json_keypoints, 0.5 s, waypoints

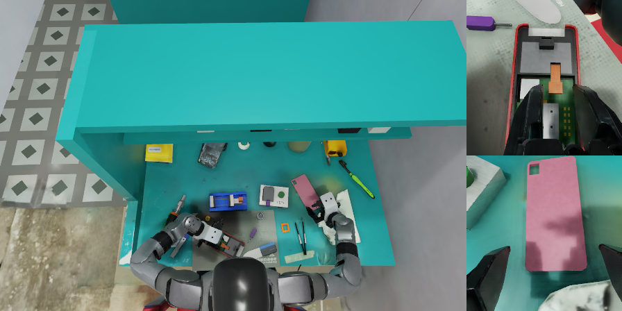R 288 -312 48, 63 27 -73, 38 -92 0, 74. L 155 55 43, -34 -62 -71, -88 48 1, 24. Camera 9 27 1188, 39 -2 -92, -3 -100 1
{"right": {"points": [212.2, -343.5, 135.6, 269.5, -268.0, 48.2, 305.8, -355.1, 47.7]}, "left": {"points": [195.9, 129.2, 128.2, 135.9, 65.8, 43.0, 174.2, 44.9, 42.8]}}

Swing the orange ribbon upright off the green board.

{"right": {"points": [221.1, -279.5, 144.8, 275.3, -204.2, 59.1, 312.8, -272.9, 58.3]}, "left": {"points": [194.4, 126.9, 105.4, 134.3, 63.2, 20.6, 172.0, 42.4, 20.4]}}
